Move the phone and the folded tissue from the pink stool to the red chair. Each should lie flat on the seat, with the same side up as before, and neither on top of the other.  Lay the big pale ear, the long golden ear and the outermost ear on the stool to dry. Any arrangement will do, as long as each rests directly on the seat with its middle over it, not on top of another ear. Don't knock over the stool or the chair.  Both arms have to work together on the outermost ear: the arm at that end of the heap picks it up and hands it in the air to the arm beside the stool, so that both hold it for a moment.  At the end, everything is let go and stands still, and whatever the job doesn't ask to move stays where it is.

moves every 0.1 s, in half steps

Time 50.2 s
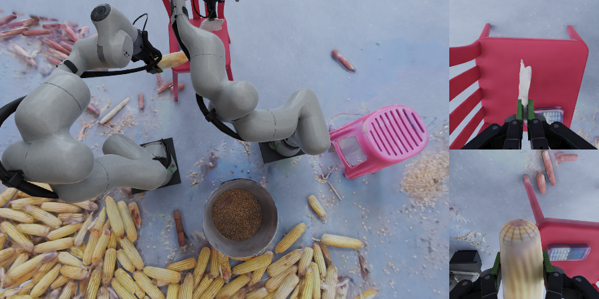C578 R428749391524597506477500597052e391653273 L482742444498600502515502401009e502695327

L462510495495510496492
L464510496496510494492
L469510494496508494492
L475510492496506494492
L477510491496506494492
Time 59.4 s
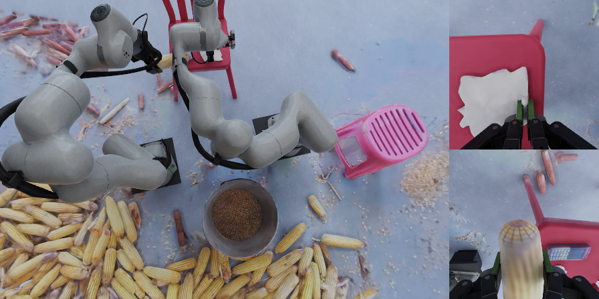C578 R428748391525597506477500597052e391653273 L481774414502600497508497400009e501708299

L497500505507500503492
L500500504505500503492
L502498505
L503496504
L503496504
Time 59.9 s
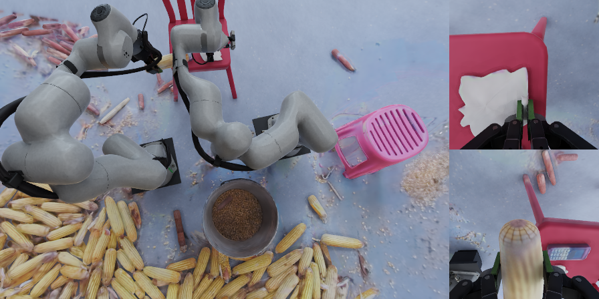C578 R428748391525597506477500597052e391653273 L480775415500600500508500400009e501710297

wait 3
L500498496
L500500496
L498500495
L498500495
hold
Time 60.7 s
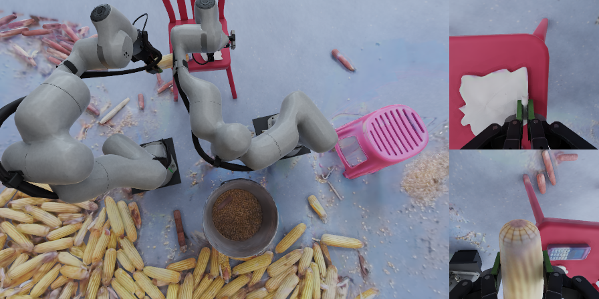C578 R428748391525597506477500597052e391653273 L481774415500600500508500400009e501711297

hold
hold
hold
hold
L497500501500500500522
L497500501500500500522
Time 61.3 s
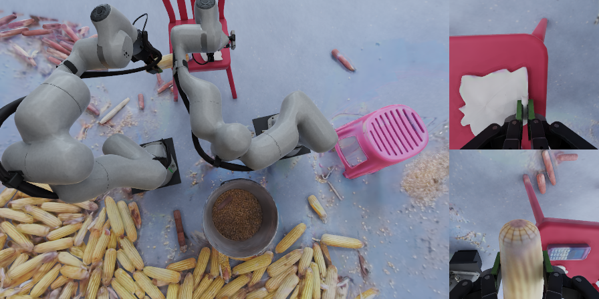C578 R428748391525597506477500597052e391653273 L481775415500600500508500400014e501711297

L497500501500500500521
L497500501500500500512
L497500501
L497500501
hold
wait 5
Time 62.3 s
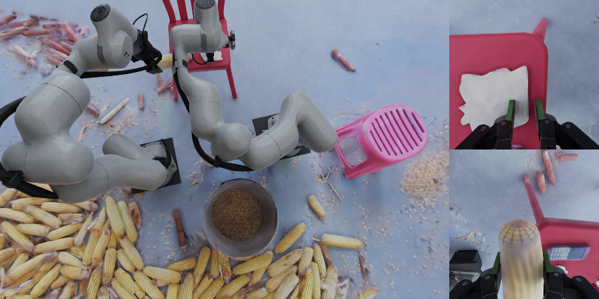C578 R428748391525597506477500597052e391653273 L481774415500600500509500400031e501711297

L501470498499498506540
L501440494498494513540
L500414491496490518540
L502426486495490515540
L507426472494490517540
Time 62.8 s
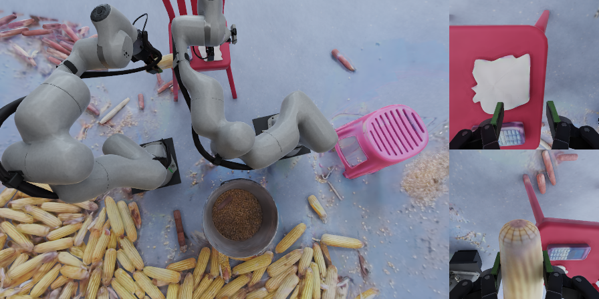C578 R428748391525597506477500597052e391653273 L479764415492600500512501401065e503706297

L510428460494488517530
L515422450494486517521
L515440454494488513512
R524496505 L515440450494488513500
R548492512 L515438445494488513500
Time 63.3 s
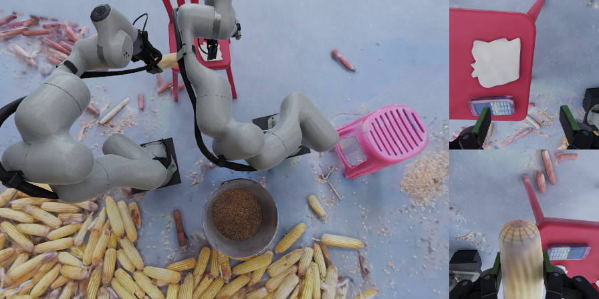C578 R429748391525597506477500597052e391653273 L478750410481598497518501402091e507698295

R572490517 L517428442495486515500
R563492517 L517444450495488511500
R572492521 L515468463495492506500
R580488527e517490548 L516492476497496501500
R579486529e518490551 L517504484
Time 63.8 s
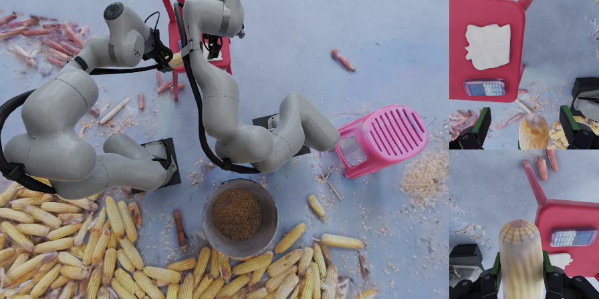C578 R441747392526596506479499598052e393652276 L478741405473596495522501402091e510693292

R588484533 L516508485
R586484534 L515506487
R581486534 L515506487
R560490528 L514504489
R552490525 L510502494
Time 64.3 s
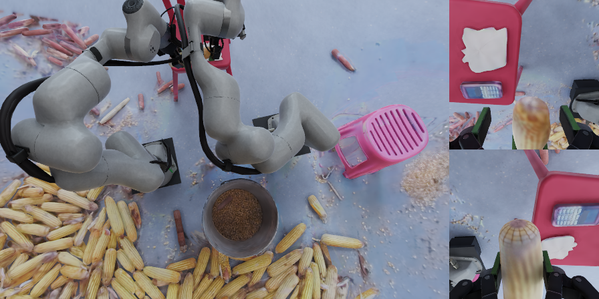C578 R454745395526596506479500598052e396651283 L480742403475597494523500403091e511693291

R544490523e519496535 L506500496
R543488521e513496533
R542488520
R533490520
R526492519
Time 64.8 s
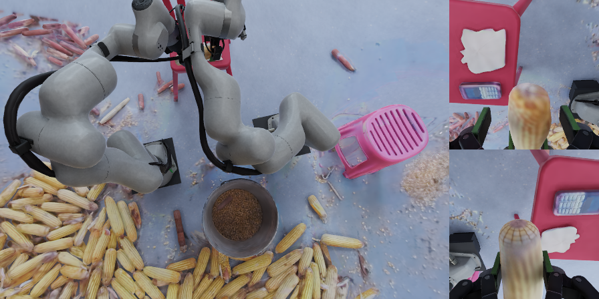C578 R461744397526596506479500598052e398650286 L480742403475597494523500403091e511693290

R524494520
R524494518
R527492517
R524492516
R517492515
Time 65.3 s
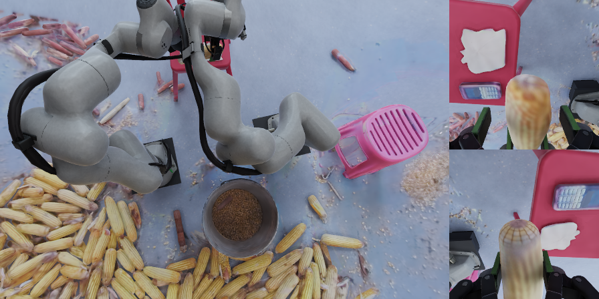C578 R464744398525597506479500598052e400650288 L480742403475597494523500403091e511693290

R512494512
R510494511
R508496511
R504498506 L499500502500500500460
L499500502500500500460
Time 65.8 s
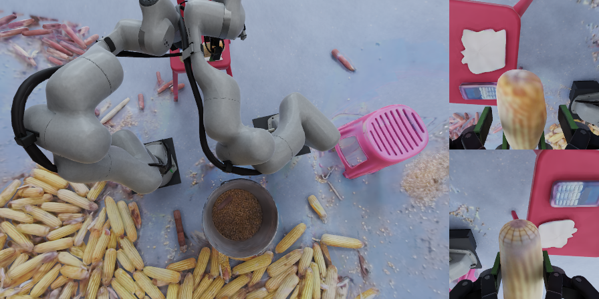C578 R466743400525597507477499597052e401650289 L481742403475597494523500403083e511693290

L499500502498500499460
R497500496 L499500502498500499460
R498498495 L499500502498500499460
R496496498 L498500499497498501460
R496496500 L496500498497498501460
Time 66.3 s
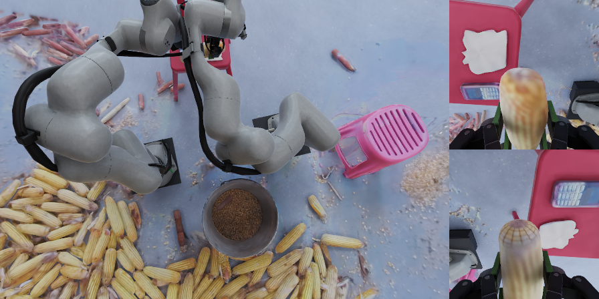C578 R466744399524597506477500597052e402650290 L481742403475597495523500403057e511693290

R496496500 L496500498497498501460
R496496500 L497500496497500501460
R496498500 L497502496
R496498498 L497502496
R496498498 L497502496
L499502497
L499502497
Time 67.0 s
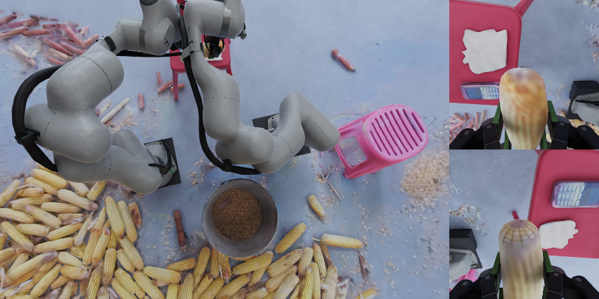C578 R466743399525597505476501597052e401650290 L481741403475597494523500403057e511693291

hold
hold
hold
hold
hold
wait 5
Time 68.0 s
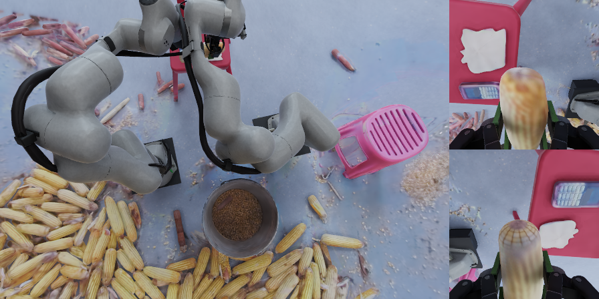C578 R465743399525597505476501597052e401650289 L480742403475597493523499403057e511693291

R499500502502500501532
R499500502502500501532
R499500502502500501532
R503504499500502500524 L500496504
R506510496499502502514 L498490508
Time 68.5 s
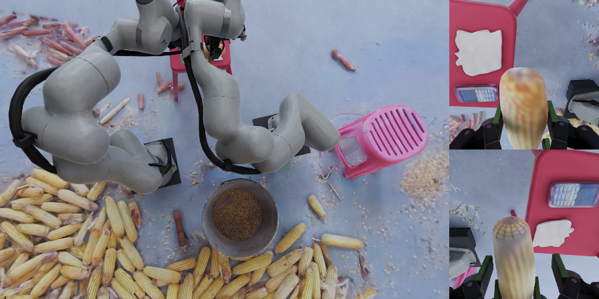C578 R464741400526596507476499597082e400650289 L481743402475597491523497403057e511693291

R509514495499502502505 L498486508506500501490
R509514495 L498486508506500501490
R506514496 L498488508
R505512498 L498492508
R503508499 L497496505
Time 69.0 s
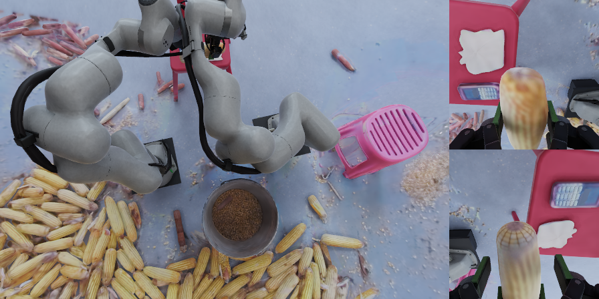C578 R465743399525597506477500597084e401650289 L481742403475596493523499403057e511693291

R502504501
hold
hold
hold
R493470497
R483442494
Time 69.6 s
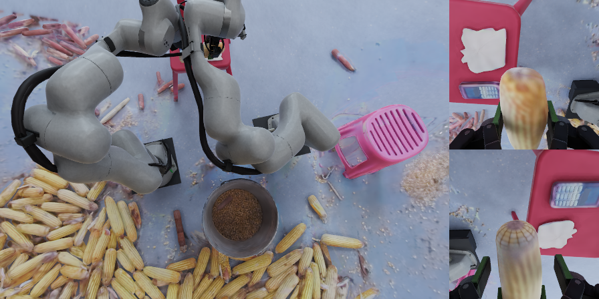C578 R465743400525597507477499597084e401650289 L480742403475597494523500403057e511693291

R475420492
R456410486 L531502508
R441410481 L559502515
R432418476495498502500 L584502520
R424430473495498502500e446516461 L599502521499496502490
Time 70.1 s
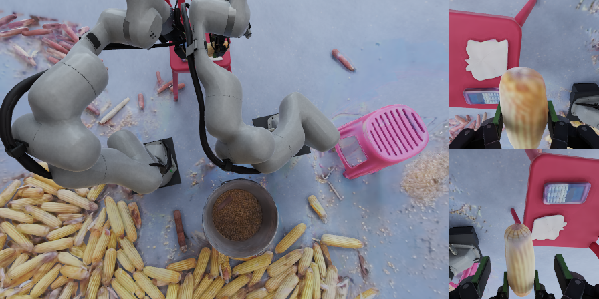C578 R459729399526596508478498598084e395651284 L487741405476597495522500403057e511693291

R419440470495498502500e447518462 L604502519
R417448469495498502500 L601504515496494503490
R437464474495496502500 L599504510496494505490
R458476480495498502500 L598504504495494506490
R476486484496498505500 L595502501493494505490
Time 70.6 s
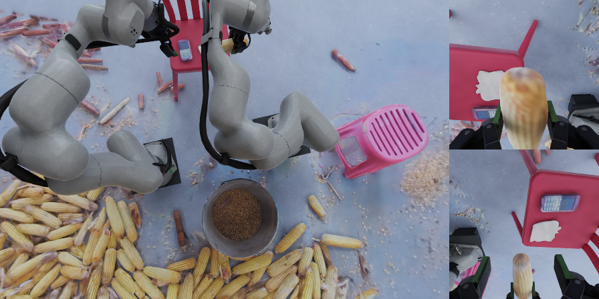C578 R449723397527596508477498597084e388653279 L506742409476597496523502403057e510691295

R484494488496498505500 L595502496493494505490
R485496489496498505500 L595502496493494505490
R487496490494498504500 L594504494492494507490
R489494490 L595504492492494507490
R491492496 L596504490494492508490
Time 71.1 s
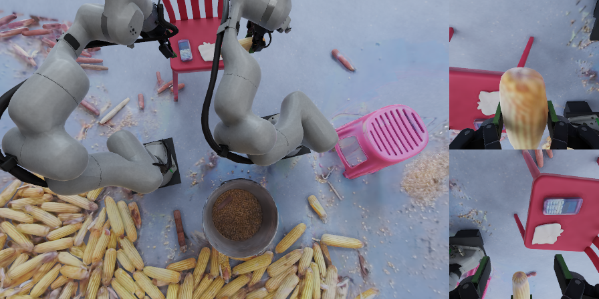C578 R448723395525597506477500597084e388653279 L524741410476597495524501403057e511687299

R494492499 L593504487494492508490
R496494500 L594506485495492506490
Re492504503 L592506484495494506490
L592508484495494506490
L594508485495494506490
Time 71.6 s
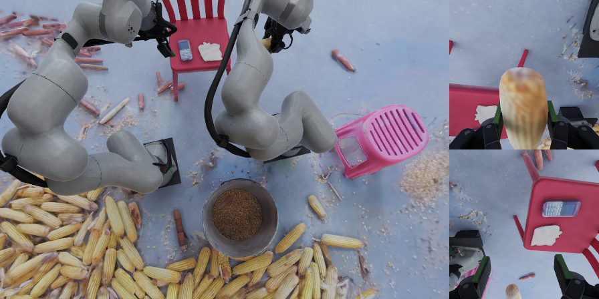C578 R446722395524597506476500597084e387653278 L540741409475597494525501403057e512684303

R505500498 L595508486495494506490
R507502499 L593508487495494506490
R504502500 L593508487495492506490
L595508488497492507490
L593508487497492507490
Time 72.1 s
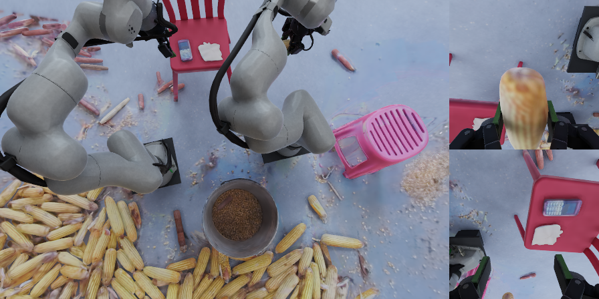C578 R447722395525597506477500597084e387654279 L560742407475597494526501403057e514678311

L593508487497494507490
L593508487495494506490
L591510486495492506490
L591510486496492509490
L592508488496492509490
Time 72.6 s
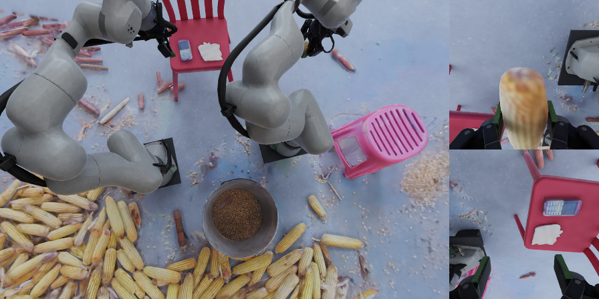C578 R447722395525597506477500597084e386654279 L577742405475596493527500404057e518673318

L589506489496492509490
L589504489496492509490
L589502489496492509490
L589502489497492507490
L589502489497490507490
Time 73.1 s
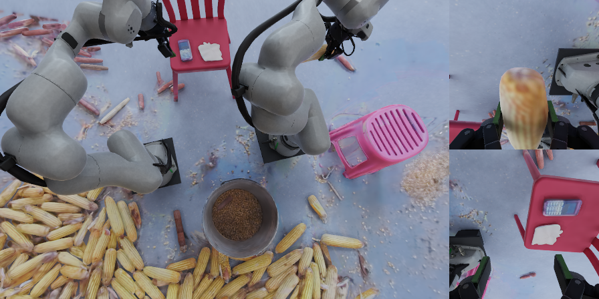C578 R447722395525597506477500597084e386654279 L597743402474596492527500404057e527665327

L590502488497490507490
L587502486496490509490
L587504484497492510490
L588504482497492510490
L586504481497490510490
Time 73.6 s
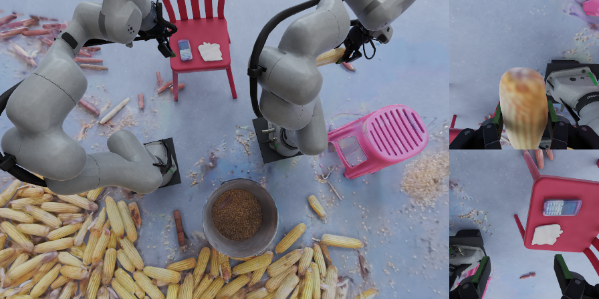C578 R447722395525597506477500597084e386654279 L614744398473596491528499404057e538659334

L587506480497490510490
L586506477498490508490
L585506476498490508490e586470523
L584506472498490508490
L584506469498490508490
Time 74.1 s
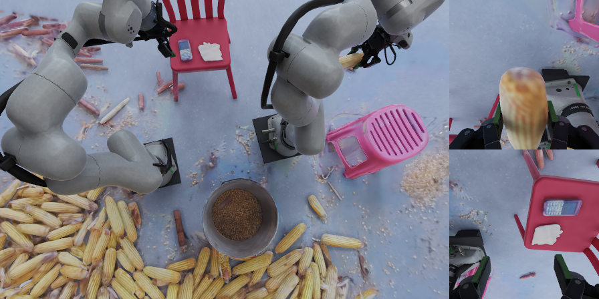C578 R447722395525597506477500597084e386654279 L631744392473596490530499404057e550654338

L582506468498490508490
L579508465500490509490
L578508462500490509490
L577510459500490509490
L574510456500490509490
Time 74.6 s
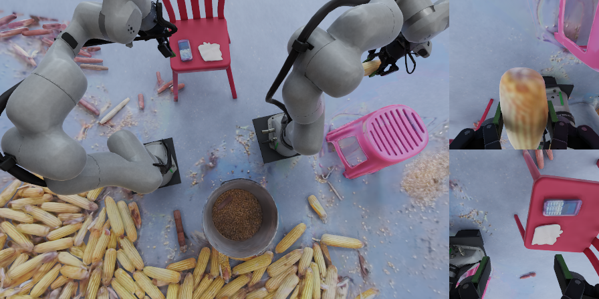C578 R447722395525597506477500597084e386654279 L647745384472595489531498405057e562651339

L572510452500490509490
L570510451500490509490
L566512445500490509490
L565512442500490509490
L561512443500490509490
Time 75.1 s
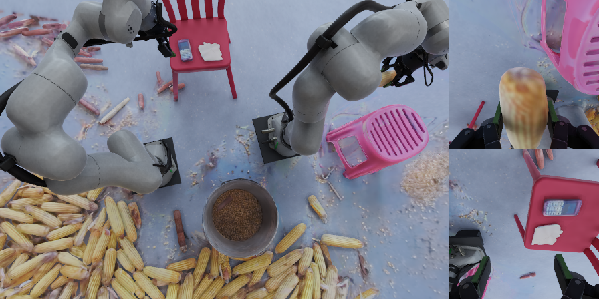C578 R447722395525597506477500597084e386654279 L660746373471595488532498405057e572649337

L560512440501490507490
L560512440501490507490
L558512439501490507490
L558514439501490507490
L561516438501490507490
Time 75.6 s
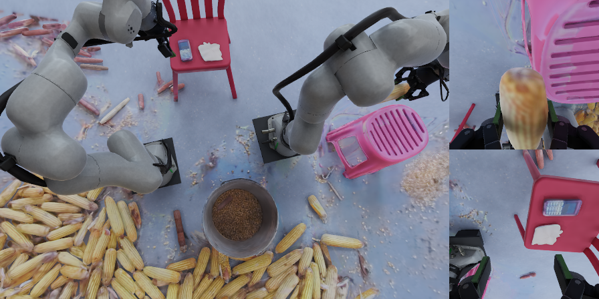C578 R447722395525597506477500597084e386654279 L672747358470595488533498405057e582649334

L560518440501490507490
L556536447503490508490
L551552453503490508490
L545560462503490508490
L531550477501490507490
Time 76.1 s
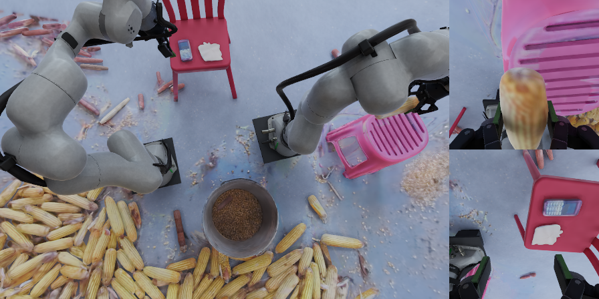C578 R447722395525597506477500597084e386654279 L682753346469594487533498406057e592650330

L517550493501490507490
L508548502502490505490
L504546506502490505490
L499544506500492504490
L496542505500492504490
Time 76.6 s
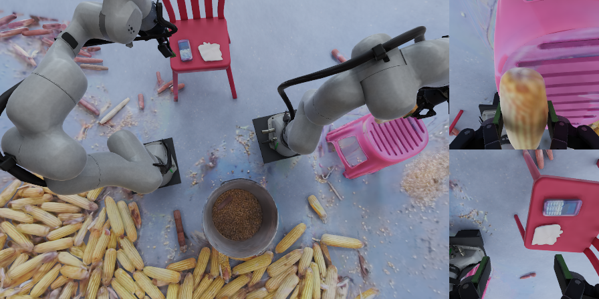C578 R447722395525597506477500597084e386654279 L685759345468594488534499406057e598651327

L493538505500492504490
L491536505498494504490
L491534505498494504490
L491534505498494504490
L489532504498494504490
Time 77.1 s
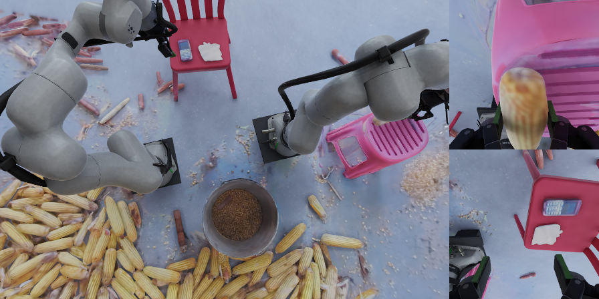C578 R447722395525597506477500597084e386654279 L686764344468594488535500406057e600652326

L488526506498496504490
L488520506
L488516506
L488514506
L488514506
L490514506
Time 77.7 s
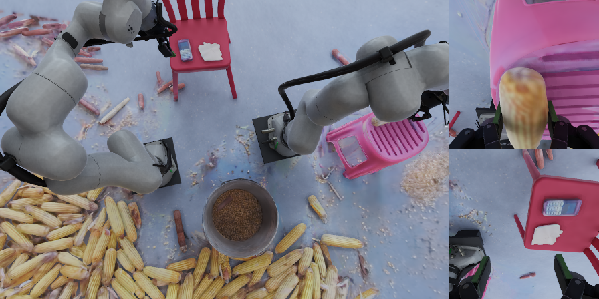C578 R447722395525597506477500597084e387654279 L685766344468594488536500407057e601652326

L494510508
L497506507
L497504505
L497504507
L497502505
L497502505
L497502505
L497502505
L497502505
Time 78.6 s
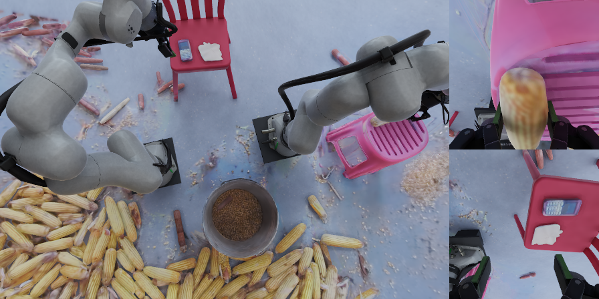C578 R447722395525597506477500597084e387654279 L685766344467594486537499407057e601652326

L497502505
L497502505
L497502505
L497502505502500501514
L497502505502500501512
L497502505502500501512
L499502502502500501506
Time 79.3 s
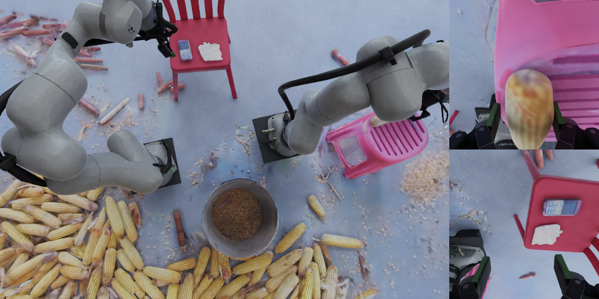C578 R447722395525597506477500597084e387654279 L684767346467593486538500407069e602652326

L503498495
L503496493
L503496493
L503496493
L503496495
L504496497
L503496499
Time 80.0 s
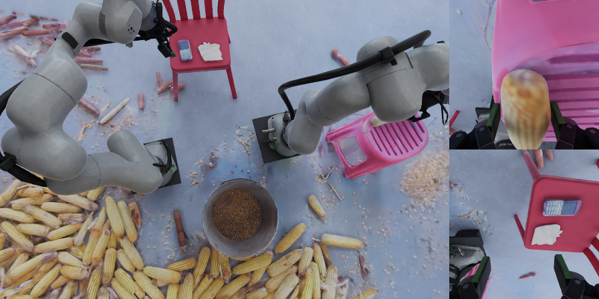C578 R447722395525597506476500597084e387654279 L684767345467593487537500407069e601652326

L502450501
L502402501
L496376471501500498508
L490366442499500497508
L482404416499502497505
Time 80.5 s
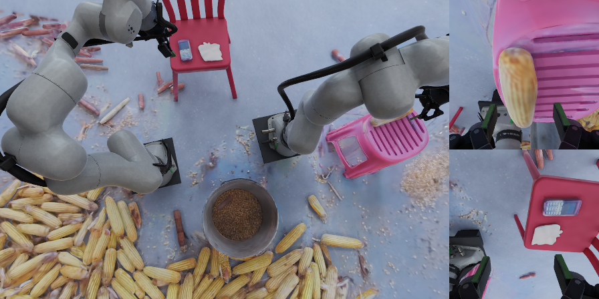C578 R447722395525597506476500597084e387654279 L686752341469594488535499406077e596651327

L478446403499504497500
L475480404501504498500
L470498404501504498500
L470506404501504498500
L474506410500504496500
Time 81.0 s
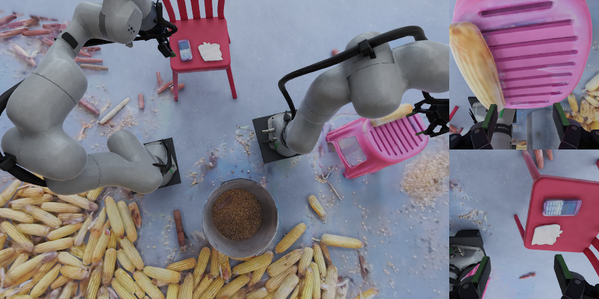C578 R447722395525597506476500597084e387654279 L684748323470595490529499404076e589649327

L477506409501504494500
L478504407499502493500
L480504408499502493500
L479504406499502493500
L478504403496502494500
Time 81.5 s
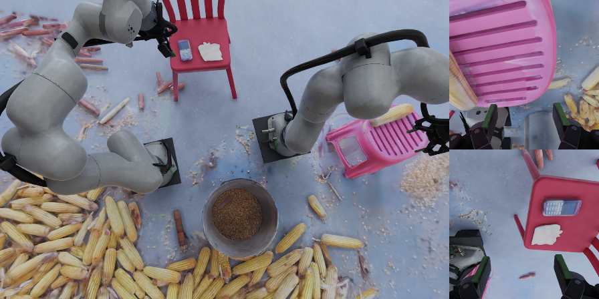C578 R447722395525597506476500597084e387654279 L682748306473596494524500403076e587649326

L479504404496502494500
L480506402495502496500
L479506399495500496500
L479506399494500495500
L480506397494500495500
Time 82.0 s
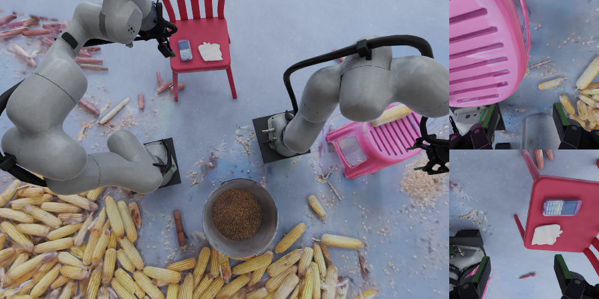C578 R447722395525597506477500597084e387654279 L681749289477597496518500402076e586649324

L480508397493500497500
L480508402495500497500
L480514402495500497500
L481520400495500497500
L482524403496500498500
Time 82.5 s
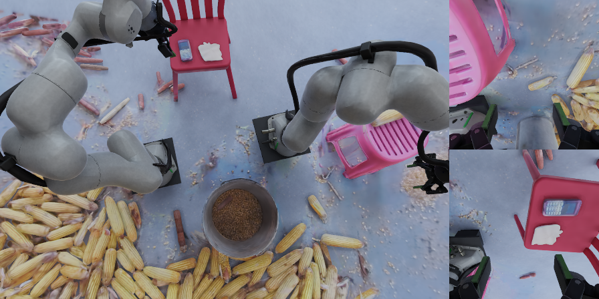C578 R447722395525597506477500597084e387654279 L678750273481598497513499401076e586649322

L479532404496500498500
L479536404496500498500
L479538406496500498500
L477544409496500498500
L474550410496500498500
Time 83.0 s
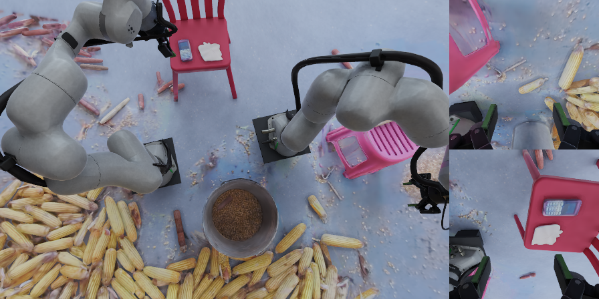C578 R447722395525597506477500597084e387654279 L675754257485599498508499400076e588649317

L473552416496500500500
L470558419496500500500
L469562421496500498500
L469564425496500498500
L467568429498500499500
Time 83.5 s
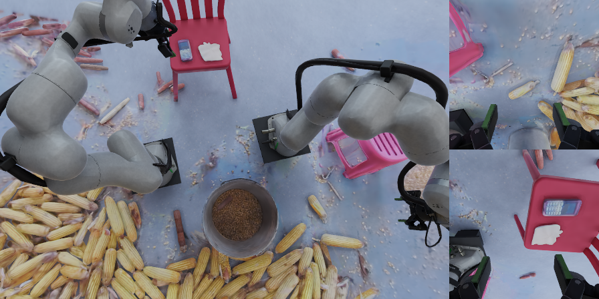C578 R447722395525597506477500597084e387654279 L670765240489599499502499400076e592651311

L466572433498500499500
L468572438498500499500
L466576442498500499500
L467580444498500499500
L468578447498500499500
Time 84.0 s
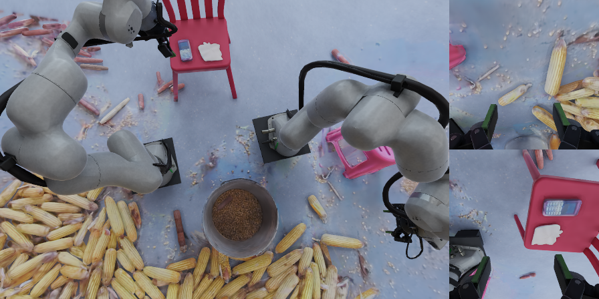C578 R447722395525597506477500597084e387654279 L663777229492600499496499400076e595653303

L468580447499500497500
L468580447499500497500
L469578450500500496500
L469580450502500496500
L470582450502500496500
